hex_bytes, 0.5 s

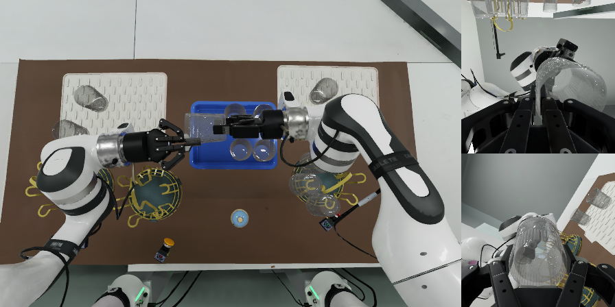R -28 541 132, -100 0 -3, -2 89 46, 68. L -77 539 91, 100 1 10, -10 0 100, 8. Camera 856, 2 99 12, 100 -2 0

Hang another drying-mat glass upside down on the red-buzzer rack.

7F27FB7E77F281A7FFAD47F97FC7D580E80080F89E
